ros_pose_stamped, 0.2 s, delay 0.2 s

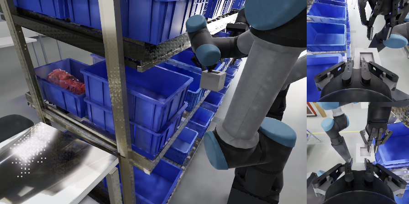R 243 -92 419, 6 68 -73, 100 -8 0, 42. L 318 -20 383, -6 -60 -80, -100 9 0, 20. Camera 61 903 708, 46 -75 -48, -86 -52 0
right_pose: {position: {x: 0.2426, y: -0.0915, z: 0.4188}, orientation: {x: -0.685, y: -0.631, z: -0.270, w: 0.245}}
right_gripper: {position: 0.0423}
left_pose: {position: {x: 0.3176, y: -0.0205, z: 0.3829}, orientation: {x: 0.640, y: -0.700, z: 0.213, w: 0.236}}
left_gripper: {position: 0.0196}

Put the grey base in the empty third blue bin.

right_pose: {position: {x: 0.2455, y: -0.0453, z: 0.4062}, orientation: {x: -0.687, y: -0.625, z: -0.270, w: 0.255}}
left_pose: {position: {x: 0.3176, y: -0.0205, z: 0.3829}, orientation: {x: 0.639, y: -0.700, z: 0.214, w: 0.236}}
left_gripper: {position: 0.0004}
